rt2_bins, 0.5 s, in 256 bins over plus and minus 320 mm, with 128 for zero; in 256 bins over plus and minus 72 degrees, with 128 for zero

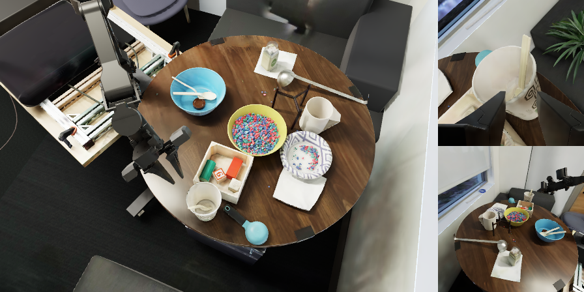R 437 -158 159, 84 -5 -55, -31 -86 -39, 23. Camera 702 -289 872, -31 33 -89, 74 68 0

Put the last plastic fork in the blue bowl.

0 138 120 128 131 126 124 188
